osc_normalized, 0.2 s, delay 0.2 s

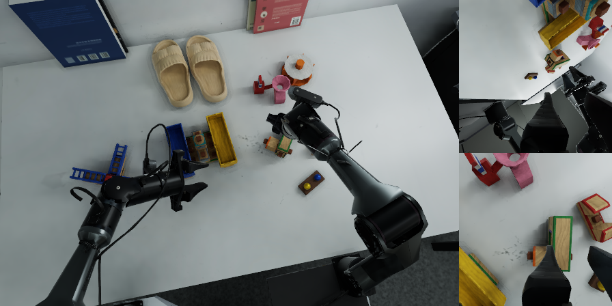R 394 -220 109, 21 -17 -96, -58 -81 2, 47. L 301 42 180, 18 -78 -60, 80 -24 55, 47. Camera 118 13 930, 29 -6 -96, -19 -98 0

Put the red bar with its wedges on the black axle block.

[0.006, 0.004, -0.002, 0.000, 0.000, 0.000, 0.04, 0.000, 0.000, 0.000, 0.000, 0.000, 0.000, 0.05]
